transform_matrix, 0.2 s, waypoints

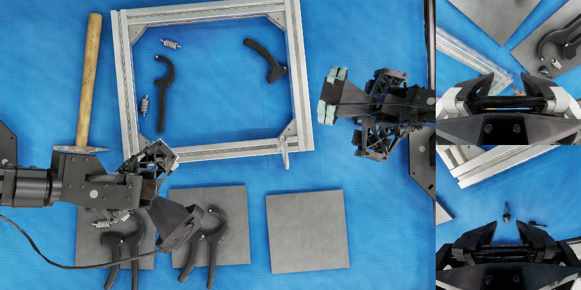R 65 -281 45, 1 2 -100, 97 -26 0, 45. L -34 129 56, 5 6 -100, -71 71 1, 59. Camera 1 -3 836, 2 -1 -100, -2 -100 1
right matrix: 0.257 0.966 0.005 0.065 0.966 -0.257 0.017 -0.281 0.018 0.001 -1.000 0.045; gripper: 0.045
left matrix: -0.707 -0.705 0.045 -0.034 -0.703 0.709 0.061 0.129 -0.075 0.012 -0.997 0.056; gripper: 0.059

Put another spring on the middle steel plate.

right matrix: 0.265 0.964 -0.003 0.065 0.964 -0.265 -0.006 -0.286 -0.007 -0.001 -1.000 0.038
left matrix: -0.553 -0.832 0.038 0.005 -0.828 0.554 0.085 0.128 -0.092 0.015 -0.996 0.060; gripper: 0.060
